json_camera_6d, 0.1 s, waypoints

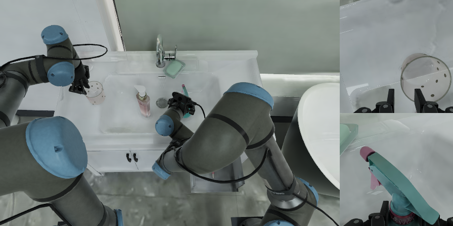R 83 -61 1166, 36 -38 85, 89 40 -20, 40. L -369 -104 1007, -1 46 89, 24 -86 45, 29. Camera 972, 1 -46 -89
{"right": {"position": [0.083, -0.061, 1.166], "rotation": [0.269, -0.831, -0.487, 0.893, 0.404, -0.196], "gripper": 0.040}, "left": {"position": [-0.369, -0.104, 1.007], "rotation": [-0.972, -0.215, 0.097, 0.235, -0.861, 0.451], "gripper": 0.029}}

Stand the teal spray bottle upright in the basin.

{"right": {"position": [0.083, -0.059, 1.170], "rotation": [0.271, -0.830, -0.488, 0.893, 0.406, -0.196], "gripper": 0.001}, "left": {"position": [-0.369, -0.104, 1.007], "rotation": [-0.973, -0.209, 0.095, 0.229, -0.862, 0.451], "gripper": 0.030}}
